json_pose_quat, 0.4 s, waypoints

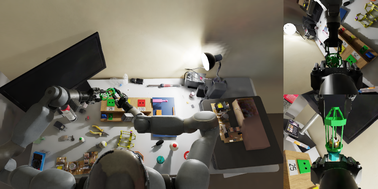R 576 97 157, 80 58 -14, 48 -49 72, 34. L 507 140 234, 35 -64 -68, -48 50 -72, 53. Camera -20 -39 1305, 44 -3 -90, -2 -100 2
{"right": {"position": [0.576, 0.097, 0.157], "rotation": [0.064, 0.568, 0.499, 0.651], "gripper": 0.034}, "left": {"position": [0.507, 0.140, 0.234], "rotation": [0.063, -0.308, 0.864, -0.393], "gripper": 0.053}}

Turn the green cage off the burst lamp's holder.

{"right": {"position": [0.575, -0.005, 0.156], "rotation": [0.065, 0.568, 0.499, 0.651], "gripper": 0.000}, "left": {"position": [0.465, 0.148, 0.264], "rotation": [0.052, -0.323, 0.868, -0.374], "gripper": 0.012}}
